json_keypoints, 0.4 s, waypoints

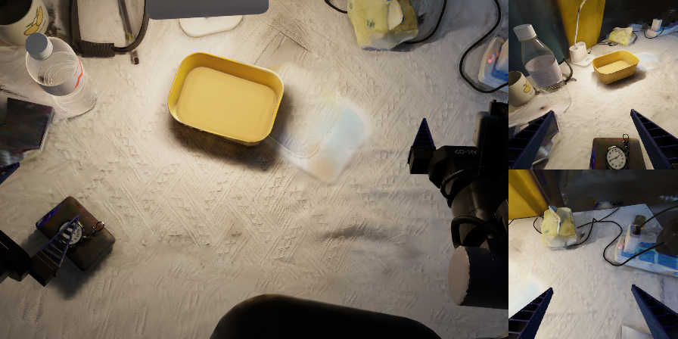R 445 -214 109, 82 14 -56, 15 -99 -2, 103. L 245 323 153, 83 -44 -34, -50 -86 -8, 103. Camera 136 25 1120, 19 3 -98, 17 -98 0
{"right": {"points": [347.4, -230.7, 176.7, 435.8, -153.2, 110.5, 454.8, -275.1, 108.2]}, "left": {"points": [145.4, 376.1, 194.0, 214.2, 269.6, 148.0, 275.5, 376.1, 158.4]}}

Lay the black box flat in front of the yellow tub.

{"left": {"points": [193.3, 397.5, 156.3, 198.3, 288.3, 77.2, 305.3, 344.2, 103.1]}}
